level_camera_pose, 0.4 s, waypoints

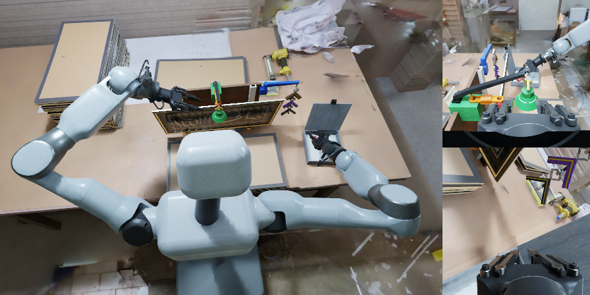R 447 1119 685, -22 56 80, 41 -69 60, 17. L -94 790 615, 86 50 8, 9 0 -100, 41. Camera 1215, -1 88 47, 100 1 0
R612780421478556580541431560017 L477697404586550508509500400041

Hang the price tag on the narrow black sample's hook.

R627786410489587548520455587017
